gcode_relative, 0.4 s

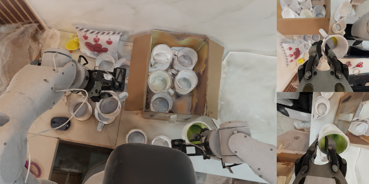R 236 -172 258, -4 20 -98, 97 26 2, 20. L 350 147 288, 1 -50 -87, -100 -7 2, 7. Camera 180 18 1228, 20 3 -98, 17 -99 0

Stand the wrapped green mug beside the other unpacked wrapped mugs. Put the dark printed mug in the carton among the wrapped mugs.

T1 G91 G1 X-3.4 Y-0.3 Z-58.7 A0.1 B0.0 C2.6 S0.0
T2 G91 G1 X15.3 Y-51.5 Z18.1 A-0.1 B0.1 C9.7 S0.0
